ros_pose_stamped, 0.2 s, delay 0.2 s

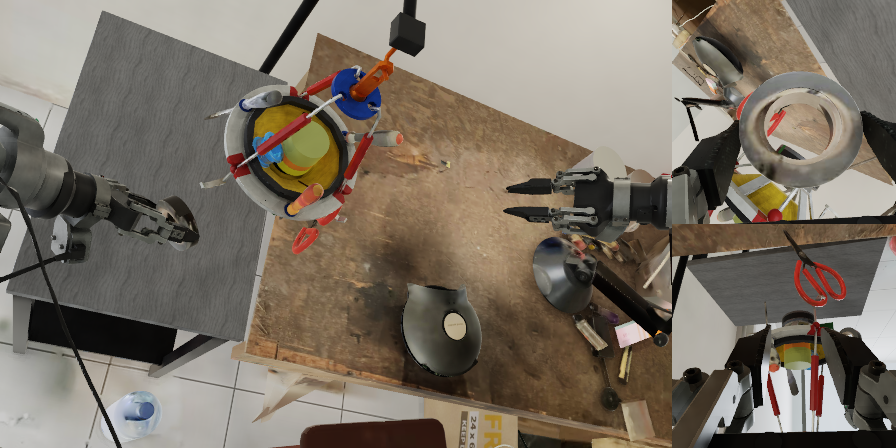R 474 -284 343, 10 66 -74, -99 16 0, 35. L 378 125 173, 20 -83 -53, 53 54 -65, 73. Camera 82 235 926, 40 -37 -84, 11 -89 44
right_pose: {position: {x: 0.4745, y: -0.2842, z: 0.3430}, orientation: {x: -0.604, y: 0.712, z: 0.234, w: 0.272}}
right_gripper: {position: 0.0349}
left_pose: {position: {x: 0.3784, y: 0.1255, z: 0.1728}, orientation: {x: 0.201, y: 0.850, z: -0.435, w: 0.219}}
left_gripper: {position: 0.0728}

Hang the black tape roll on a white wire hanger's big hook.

right_pose: {position: {x: 0.4745, y: -0.2840, z: 0.3431}, orientation: {x: -0.604, y: 0.711, z: 0.234, w: 0.273}}
right_gripper: {position: 0.0362}
left_pose: {position: {x: 0.4080, y: 0.1309, z: 0.1921}, orientation: {x: 0.305, y: 0.833, z: -0.388, w: 0.251}}
left_gripper: {position: 0.0316}
